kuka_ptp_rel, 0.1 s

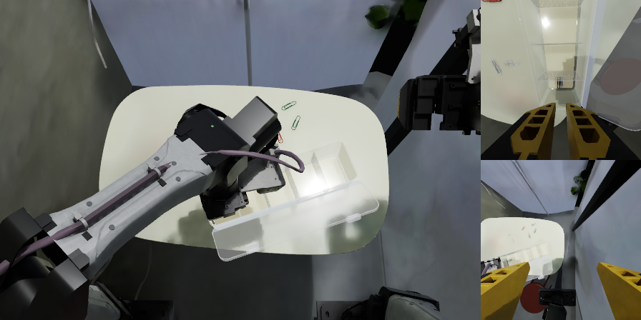R joints -12 76 97 -84 -6 -10, 272 -267 301, 47 2 -88, 1 -100 -2, 94. L joints -44 92 68 -67 0 29, 202 39 93, 0 1 -100, -95 -30 0, 13. Camera 1 -2 853, 33 1 -94, 0 -100 -1

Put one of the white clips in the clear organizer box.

L: PTP_REL {A1 1.93, A2 2.04, A3 2.26, A4 0.05, A5 -0.05, A6 1.53}
L: GRIP(13.0)
